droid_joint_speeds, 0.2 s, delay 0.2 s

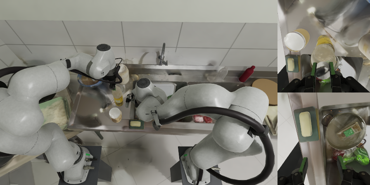R joints 36 -9 16 -149 3 140 -34, 271 -52 147, 0 -2 -100, 100 -9 0, 66. L joints -51 -10 21 -135 3 123 -123, 410 151 242, -3 0 -100, 100 4 -3, 30. Camera -183 -40 1129, 53 2 -85, 1 -100 -2

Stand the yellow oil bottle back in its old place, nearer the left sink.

[-0.02, -0.08, -0.07, -0.01, -0.01, -0.07, -0.08, 0.27, 0.00, 0.00, 0.00, -0.01, 0.00, 0.01, 0.00, 1.00]
